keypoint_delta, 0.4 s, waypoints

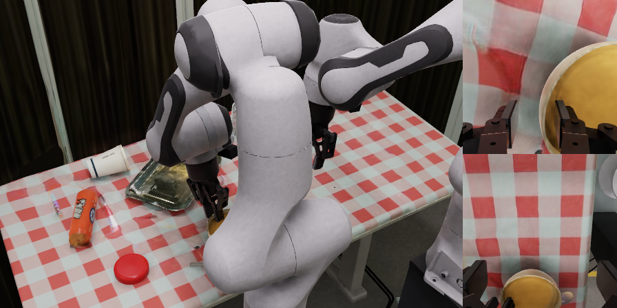R 168 839 1036, -14 99 -7, 46 0 -89, 85. L -42 1004 1018, 20 95 -22, 66 -30 -69, 30. Camera 1059, 0 63 78, 100 0 0

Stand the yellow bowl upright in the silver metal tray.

L502497496479510523519492482
